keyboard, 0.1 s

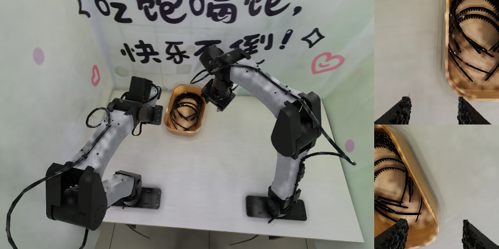R 104 682 495, -7 99 14, 77 14 -62, 50. L -114 695 459, 18 84 51, 97 -7 -21, 43. Camera 824, 1 86 51, 100 -1 0

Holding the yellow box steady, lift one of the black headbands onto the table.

R> a20 f10 w6 k1 e3 x26 L> d5 f8 w1 i1 x6
